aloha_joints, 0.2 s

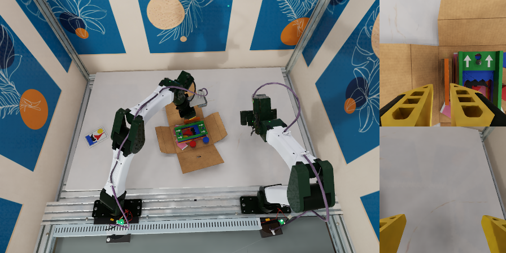R joints 8 74 46 -18 16 1, 357 -302 139, 69 -19 -70, -7 -98 19, 93. L joints -33 130 116 -59 13 40, 407 -10 91, 11 -36 -93, -97 -26 -1, 18. Camera -170 -9 956, 50 1 -86, -2 -100 -2
[-0.584, 2.275, 2.032, -1.026, 0.235, 0.698, 0.19, 0.143, 1.295, 0.811, -0.319, 0.277, 0.013, 1.00]

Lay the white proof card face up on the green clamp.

[-0.567, 2.226, 2.081, -1.155, 0.229, 0.710, 0.20, 0.143, 1.295, 0.811, -0.318, 0.277, 0.013, 1.00]
